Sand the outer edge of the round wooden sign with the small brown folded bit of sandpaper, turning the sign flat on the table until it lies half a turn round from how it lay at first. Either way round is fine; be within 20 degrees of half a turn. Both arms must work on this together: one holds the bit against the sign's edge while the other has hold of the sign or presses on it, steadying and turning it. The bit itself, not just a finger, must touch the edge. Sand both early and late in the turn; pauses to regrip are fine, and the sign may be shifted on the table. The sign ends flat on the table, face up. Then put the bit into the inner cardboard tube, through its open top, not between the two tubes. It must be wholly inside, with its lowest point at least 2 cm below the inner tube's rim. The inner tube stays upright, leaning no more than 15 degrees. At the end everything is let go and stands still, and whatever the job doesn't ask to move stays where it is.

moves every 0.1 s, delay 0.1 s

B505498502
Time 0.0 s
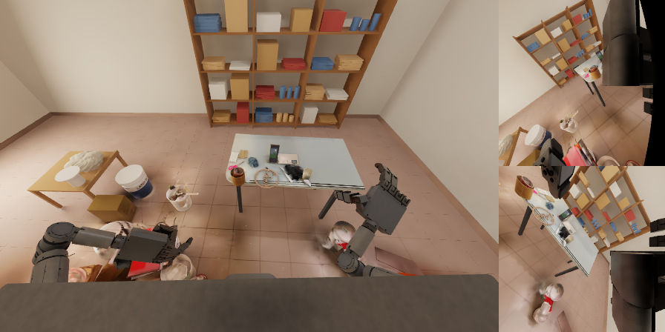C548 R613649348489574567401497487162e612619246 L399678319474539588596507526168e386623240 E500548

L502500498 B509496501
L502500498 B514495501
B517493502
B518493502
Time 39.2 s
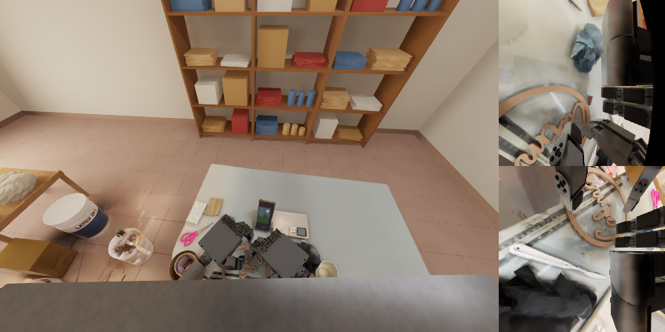C547 R511698289485598490499490401091e605622249 L487695307529596503501497600067e416620248 E500548

R500503500
R500503500
R500503500
R500503501
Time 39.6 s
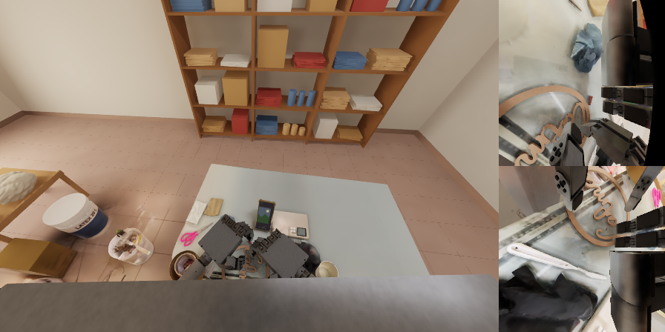C547 R511699289485598490499490401091e604623249 L487695307529596503501497600067e416620248 E500548

R500503501
R500503500
R500503500
R500503500
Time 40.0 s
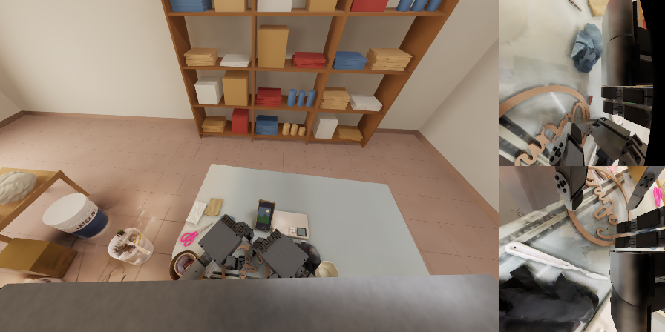C547 R511700289485598490499490401091e603623249 L487695307529596503501497600067e416620248 E500548

R500502500
R500502500
R500503500
R500503500
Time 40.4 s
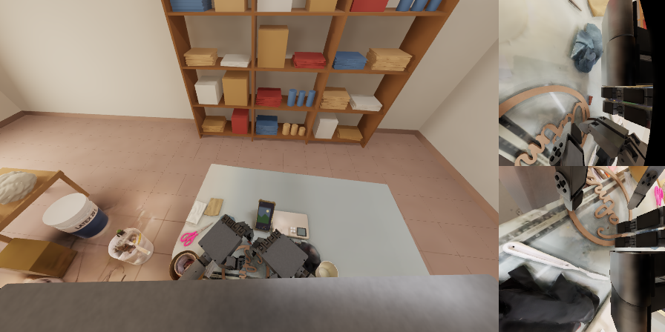C547 R511701289485598490499490401091e602623249 L487695307529596503501497600067e416620248 E500548

R500503500
R500503500
R499502499
R500502500
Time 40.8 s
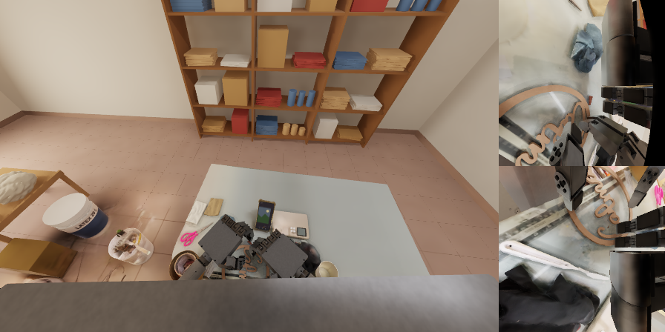C547 R511701290485598491499490400091e601623249 L487695307529596503501497600067e416620248 E500548

R500503500
R500503500
R500502500
R500503500
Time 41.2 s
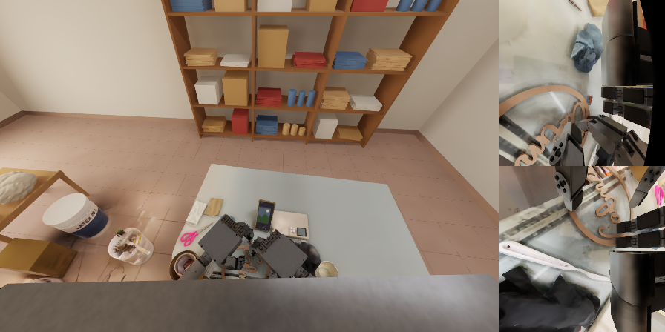C547 R511702290484598490499490400091e600623249 L487695307529596503501497600067e416620248 E500548

R500503500
R500503500
R500503499
R500503499
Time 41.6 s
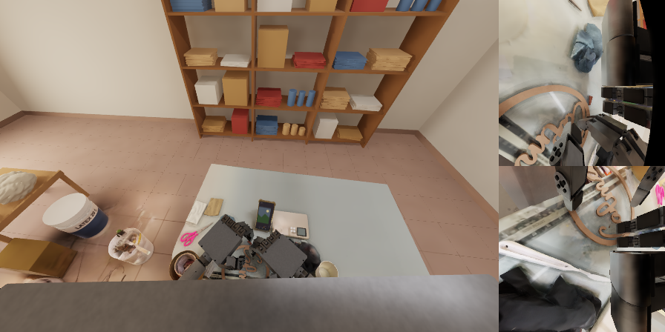C547 R511703290484598491499490400091e599623249 L487695307529596503501497600067e416620248 E500548

R500503500
R500500500
R500500500
hold
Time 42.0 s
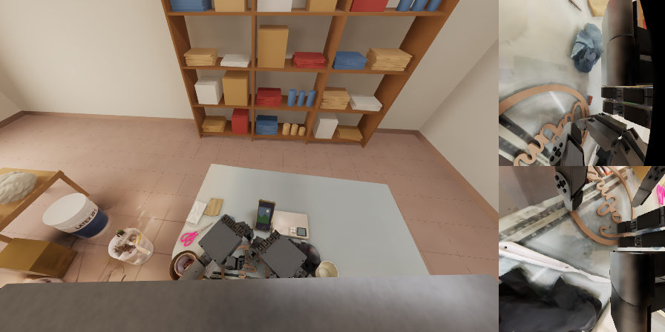C547 R510703289484598491499490400091e598623249 L487695307529596503501497600067e416620248 E500548

hold
hold
hold
R500501500
R500502500
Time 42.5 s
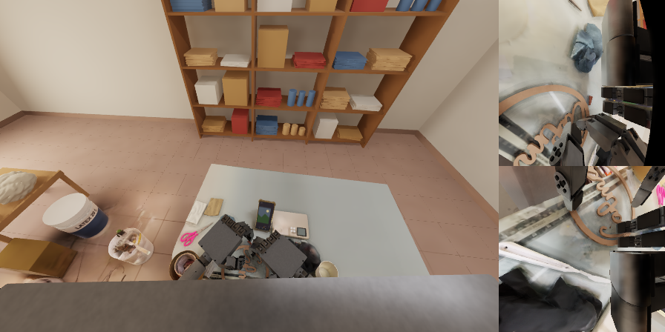C547 R511703289484598490499490400091e599623249 L487695307529596503501497600067e416620248 E500548

R504502499
R508501497
R508501497
R507501498
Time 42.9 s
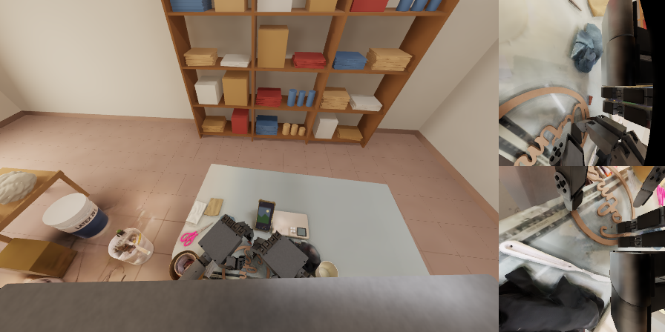C547 R512703289484598490499490400091e600623248 L487695307529596503501497600067e416620248 E500548

R507501498
R507501498
R506501498
R505501498
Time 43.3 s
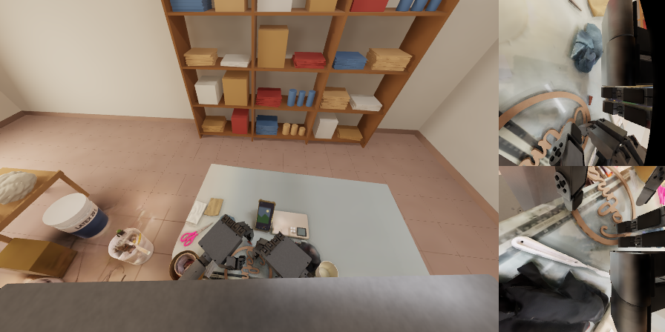C547 R515703288484598490499490401091e603623248 L487695307529596503501497600067e416620248 E500548

R505501499
R505501499
R504501498
R504501499
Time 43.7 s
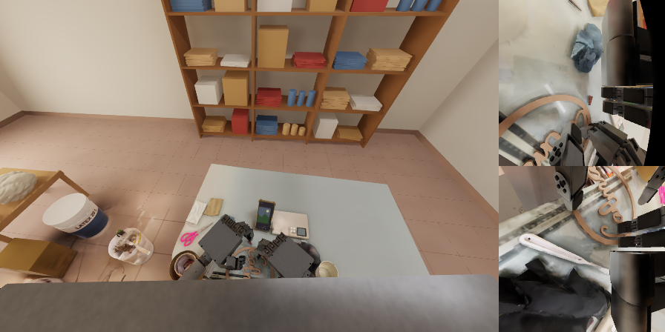C547 R517703287484598490499490400091e605623248 L487695307529596503501497600067e416620248 E500548

R504501499
R503501499
R502501500
R502501499
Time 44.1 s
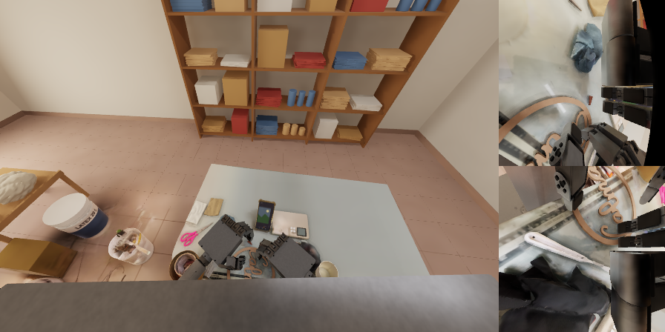C547 R518703287484598490499490400091e606623248 L487695307529596503501497600067e416620248 E500548

R503501499
R503501499
R502501499
R502501499
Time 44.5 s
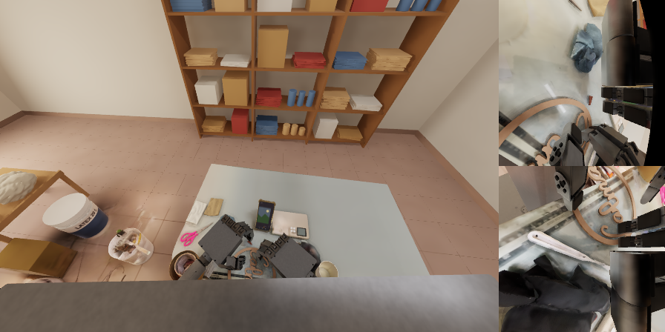C547 R519703286484598490499490400091e607623248 L487695307529596503501497600067e416620248 E500548

R503500499
R503500500
R503501500
R502501499
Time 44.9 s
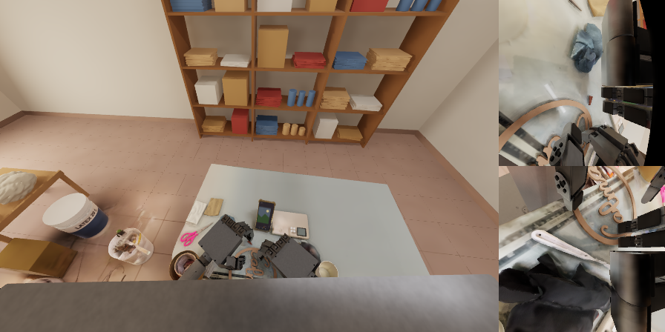C547 R520703286484598490499490400091e608623248 L487695307529596503501497600067e416620248 E500548

R502501499
hold
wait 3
L502499499497501502500
L503498499494502504500
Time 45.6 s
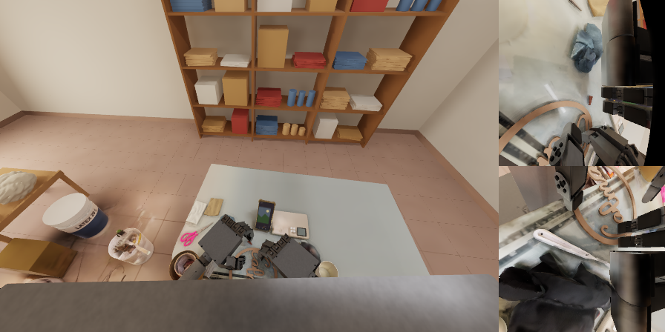C547 R520703286483598490499490401091e608622247 L487696306528596502502498600067e416619250 E500548

L504495500494502505500
L506491505492501503500e494475550
L506492502493503504500
L505494501494503505500
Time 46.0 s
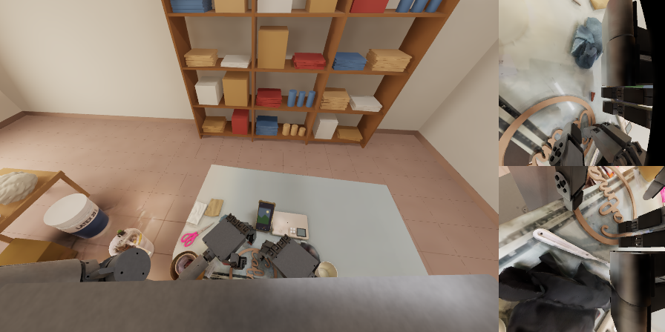C547 R525704288484598490499490401091e610622249 L494695308521597491506508600066e418611268 E500548

L504497501495504503500
L504500501496505502500e493494509
L503501500498504502500e492498505
L502501501498503502500
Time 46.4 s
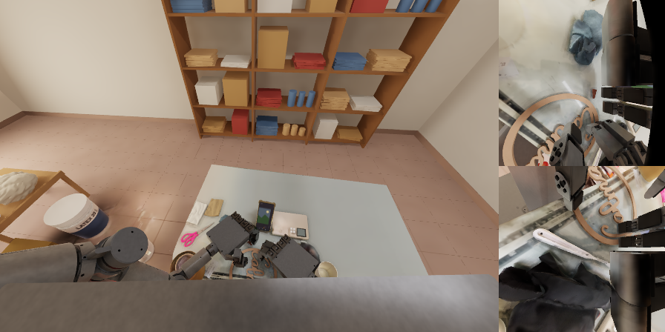C547 R525704288484598490499490401091e610622249 L496695308515597483512516598066e417606276 E500548

L502501500497504502500
L502500501498504502500
L502501501498503501500
L502501500498502501500e494500501
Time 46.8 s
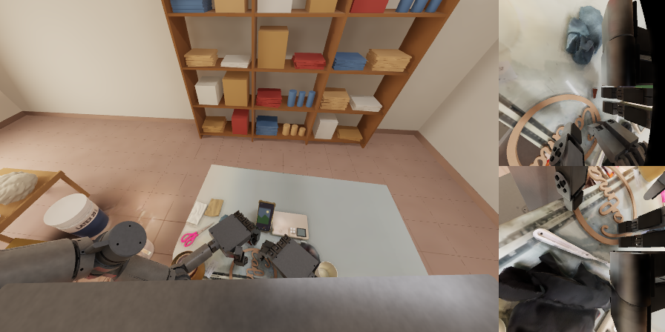C547 R525704288484598490499490401091e610622249 L496696308511597478516521597066e416604278 E500548

L502501501499503502500e493500501
L503499501498502501500
L501500501498502501500
L502500501498503501500
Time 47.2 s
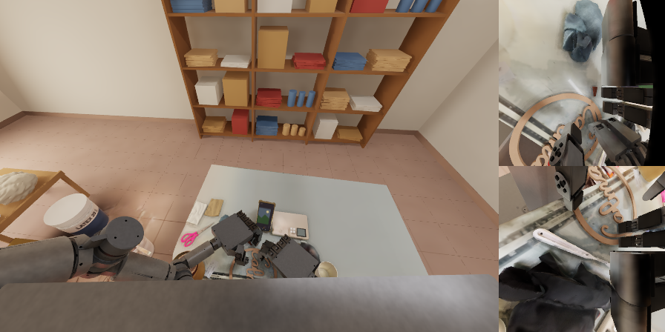C547 R525704288484598490499490401091e610622249 L497697308508596474519524595067e415604278 E500548

hold
L501500500499502501500
L501501499498503501500e495502499
L502501500499503501500e494503498
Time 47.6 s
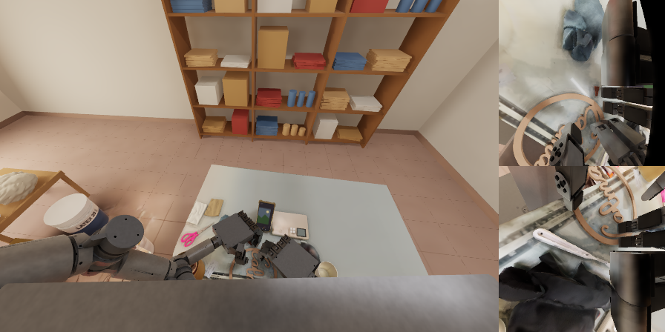C547 R525704288484598490499490401091e610622249 L497697308506596472522526594067e415603279 E500548

L501501502498502501500
L502500501498502501500
hold
hold
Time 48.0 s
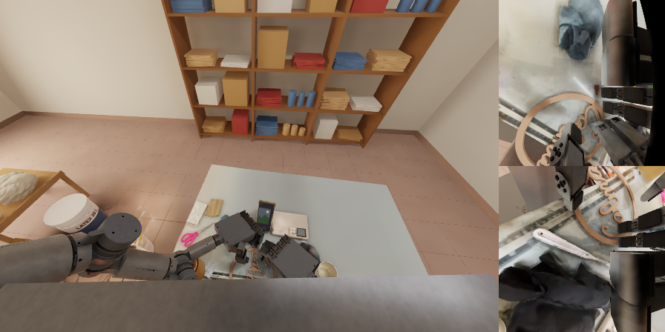C547 R525704288484598490499490401091e610622249 L498698308503595470525529593067e414604279 E500548

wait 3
L501500501
L502500501
L502500501
L502501500
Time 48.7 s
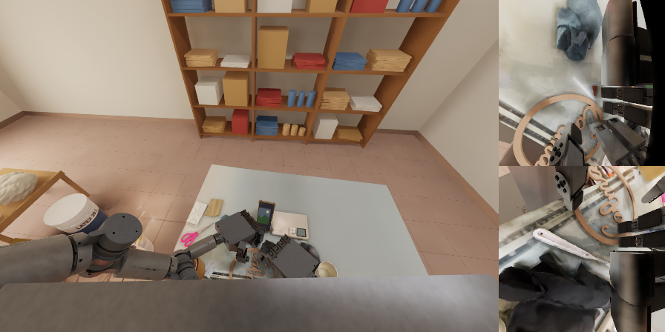C547 R525704288484598490499490401091e610622249 L498698309503595470525528593067e415604278 E500548

L502501500
L503500500
L502500501
L501501500e497505495
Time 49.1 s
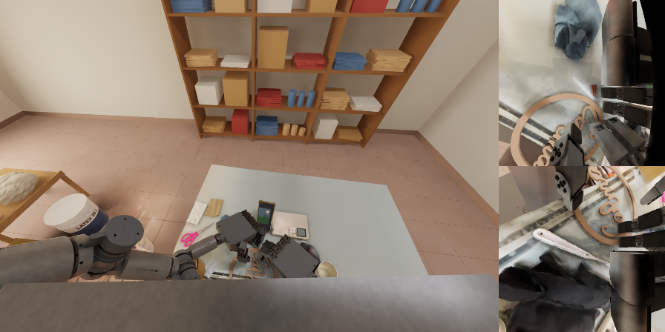C547 R525704288484598490499490401091e610622249 L499698309503595470525528593067e416604277 E500548

L500502500e496505494
hold
L500501500
L500502500
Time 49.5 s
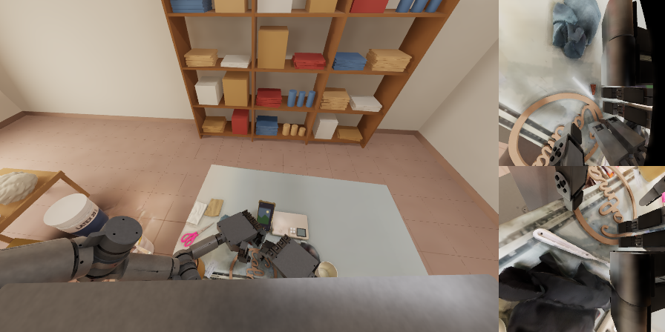C547 R525704288484598490499490401091e610622249 L499699309503595470525528593067e416606275 E500548

L500502500
L500502500
hold
L500501499
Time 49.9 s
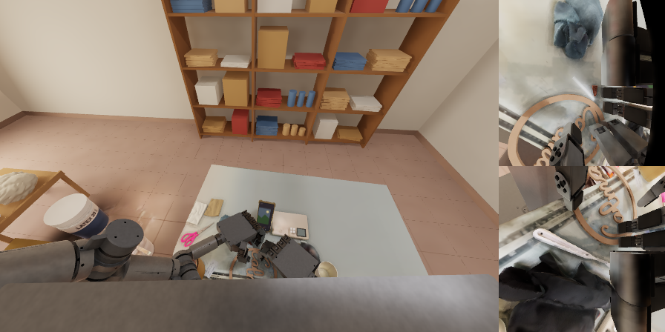C547 R525704288484598490499490401091e610622249 L499700309503595470525528593067e416607274 E500548

L500502500
L500500500
L500500500
hold
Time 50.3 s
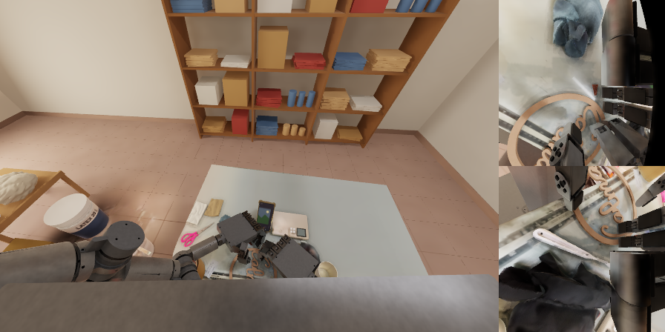C547 R525704288484598490499490401091e610622249 L500699309504595470525528592067e417607274 E500548

hold
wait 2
L499500500
L498500500
L498500499
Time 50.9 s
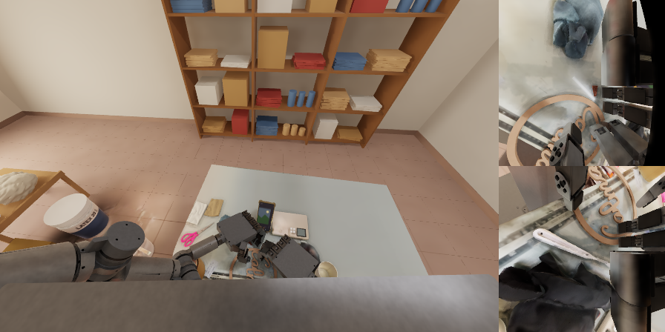C547 R525704288484598490499490401091e610622249 L499700309503595470525528593067e417607274 E500548

L498500499
L498500499
L497500500
R500499500 L497500500
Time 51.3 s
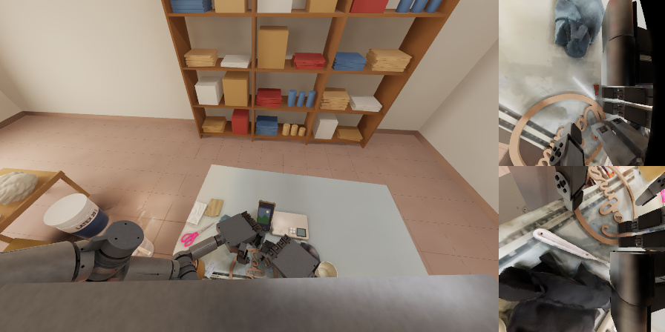C547 R525704288484598490499490401091e610622249 L498700308503595470526528592067e416607274 E500548

L497500499
L498500499
L498500500e494503497
Le495503497
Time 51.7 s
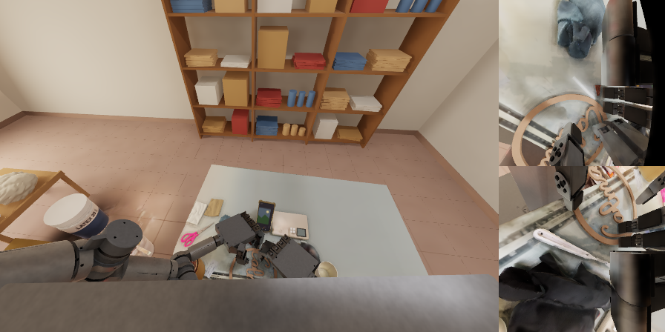C547 R525704288484598490499490400091e610622249 L497700308503595470526528593067e415607274 E500548

hold
hold
hold
L495499498500499501500
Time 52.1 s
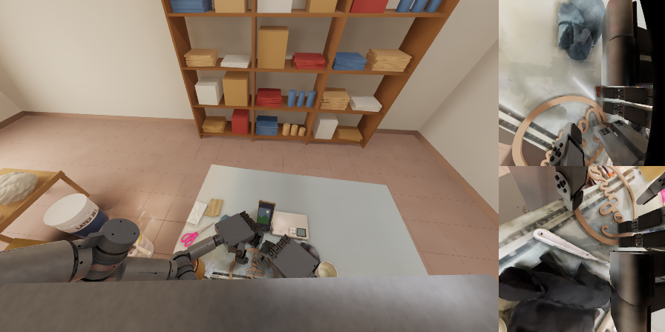C547 R525704288484598490499490400091e610622249 L497700308503595470525528593067e412608274 E500548

L491499496500498501500
L490499496499497501500
L490499497
L492498497499498500500
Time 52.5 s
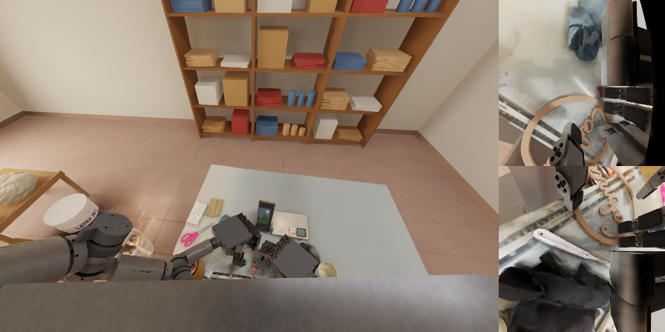C547 R525704288484598490499490400091e610622249 L493700306502595469522529593067e408607276 E500548

L495499498
L496499498499498501500
L494499498499497502500
L494498498499496502500e488501500
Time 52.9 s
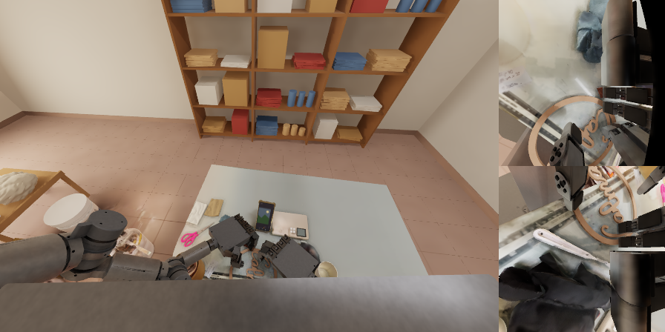C547 R525704288484598490499490400091e610622249 L491700304502595468518531593067e404607278 E500548

L496498498499497501500e489502499
L496498500499497500500
L496498498499497501500
L497498499499497501500
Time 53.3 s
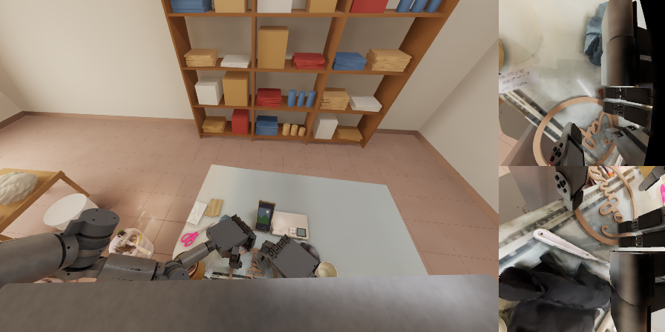C547 R525704288484598490499490400091e610622249 L489700304501594467513532594067e401607278 E500548

L497498499
L497499499499498501500
L498499499
L499498499499498500500
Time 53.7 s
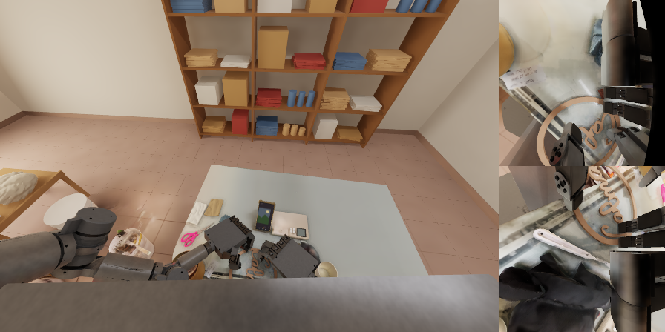C547 R525704288484598490499490400091e610622249 L488699303501594466510534593067e400606278 E500548

L498499500
L498499500500499501500
L498499500
L499498499500499500500
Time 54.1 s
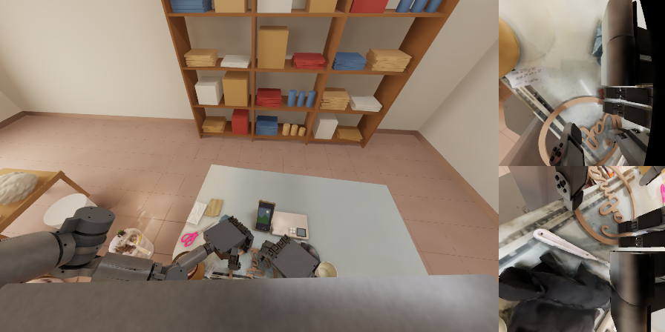C547 R525704288484598490499490400091e610622249 L487699302501594465508535593067e399606278 E500548

L498498499499498500500
L498499500
L499499500500499501500
L499499500500498501500
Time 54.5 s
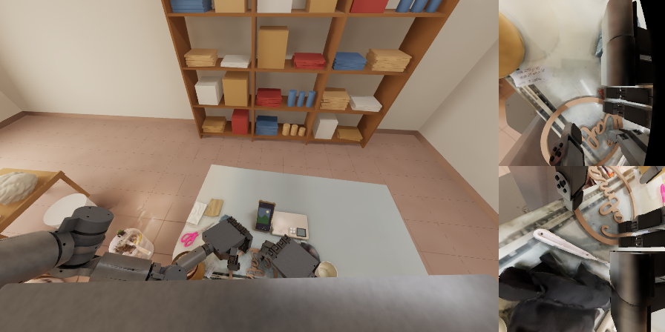C547 R525704288484598490499490400091e610622249 L486699301501593464506536593067e398606279 E500548

L499498500
L498498499500499500500
hold
hold
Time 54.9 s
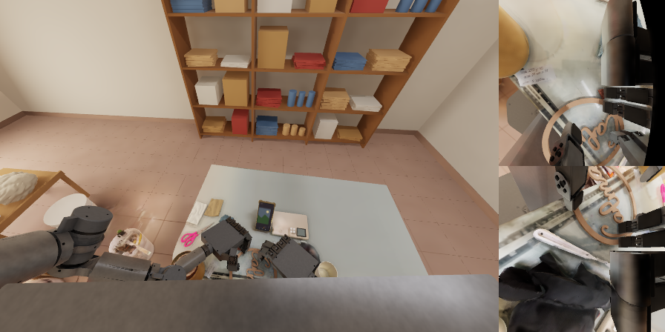C547 R525704288484598490499490400091e610622249 L485699301501593464504536593067e398606279 E500548

hold
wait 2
R500497500
R500494500
R497497502 L500501500
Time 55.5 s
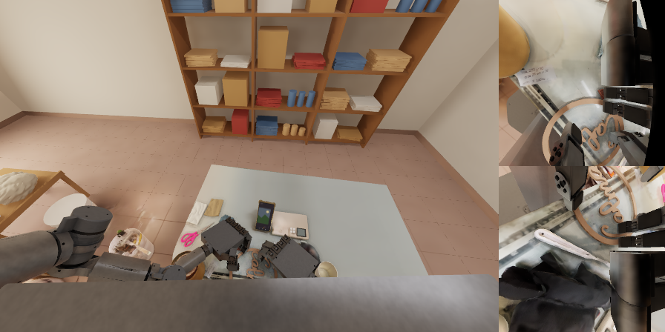C547 R525704288485598490499490401091e610622249 L485699301501593464504536593067e398606279 E500548

R494500504
R495501503 L499500496499497501500
R498501501 L497500491498494502500
R499501500 L498499490498494501500
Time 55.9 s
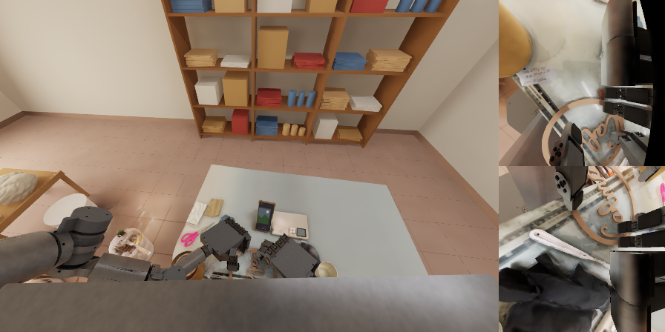C547 R524704289484598490499490401091e609622250 L485699300501593464499536593067e398606278 E500548

R500501500 L498499490498495501500
R500501500 L499499494
L498499496499498500500
L496499496498497501500
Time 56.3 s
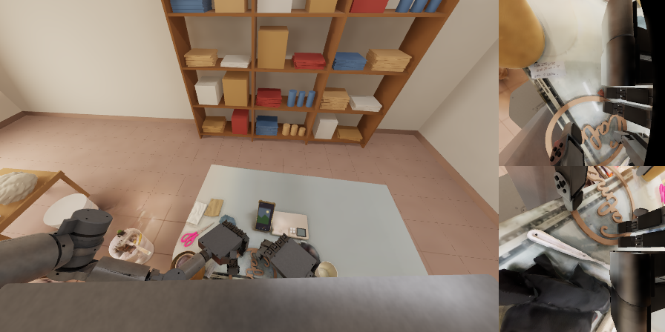C547 R523704289483598490499490401091e609622250 L484699297503592462493538592067e397607277 E500548

L495499495498497501500
L496499496499497501500
L496499496499497501500
L497499496498497501500
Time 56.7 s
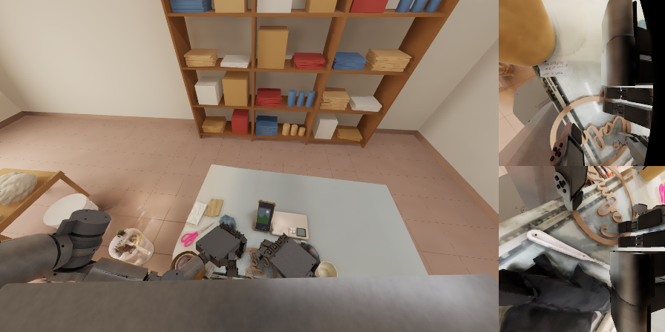C547 R523704289483598490499490401091e608622250 L482698295503592460489540591067e397607277 E500548

L498500498
L498500498
L498500497500499500500
L498500497500498500500
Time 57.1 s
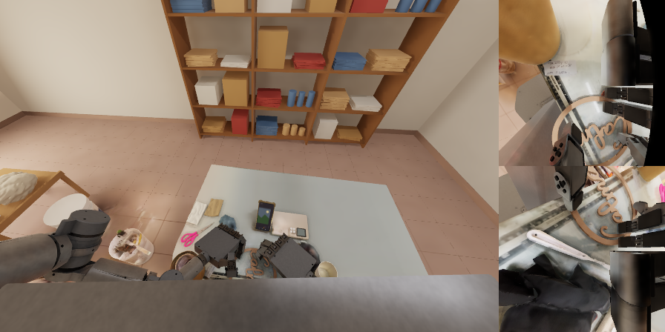C547 R523704289483598490499490401091e608622250 L481698294504591459487541590067e396608276 E500548

L498500497
L498500498500499500500
L498499498
L498499497500499500500
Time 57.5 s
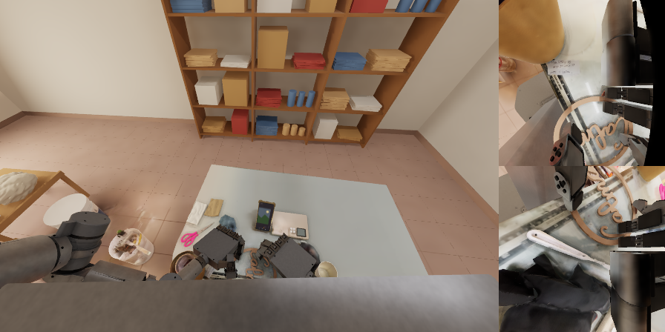C547 R523704289483598490499490401091e608622250 L481698293504591459485541590067e396608276 E500548

L499500498
L499500498500498500500
L498500498
L499500497
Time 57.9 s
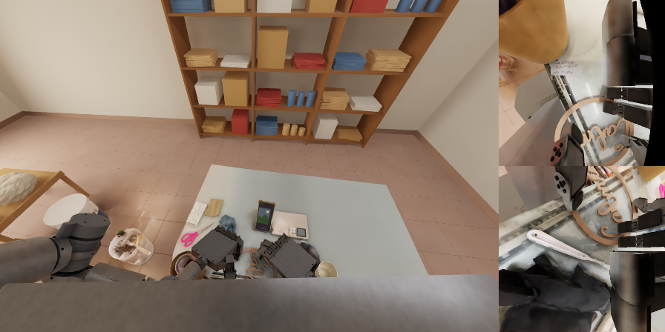C547 R523704289483598490499490401091e608622250 L480698293505591459483541589067e396609275 E500548

L499500498500499500500
L498500498
L498500498500499500500
L499500498
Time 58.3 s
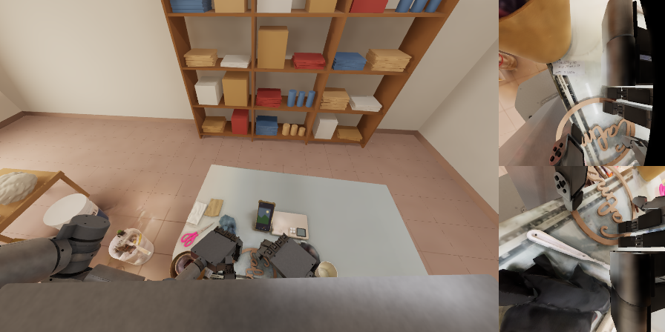C547 R523704289483598490499490401091e608622250 L479698292506591459481541589067e396610274 E500548

hold
hold
hold
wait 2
L500494500
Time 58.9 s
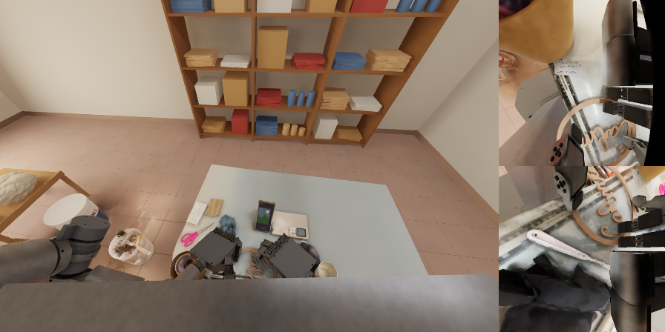C547 R523704289483598490499490401091e608622250 L479699291506591459481541589067e395609274 E500548

L500489501
L501490502
R502499499 L504495504
R503499498 L507498505500501500500
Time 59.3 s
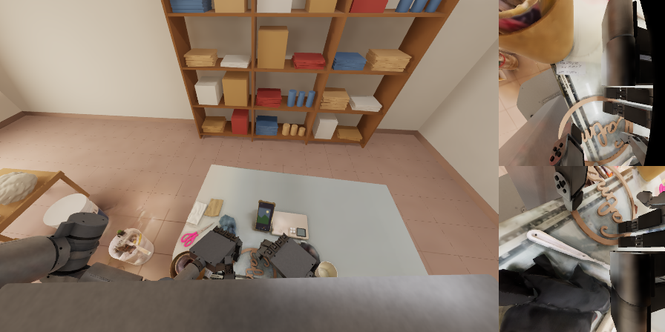C547 R523704289484598490499490401091e609622250 L479696291506591459481541589067e395608276 E500548

R503500498 L506499506
R503500499 L506498506500502500500
R502500499 L505499505
R502500499 L504499505
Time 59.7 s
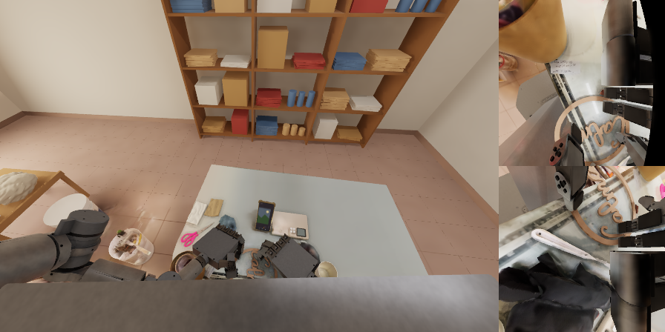C547 R525704289484598490499490401091e610622250 L482695294504591459483541589067e396607277 E500548

R503499499 L504499504500501500500
R503499499 L504499503
R502500499 L504499503501501500500
R501500499 L504499503
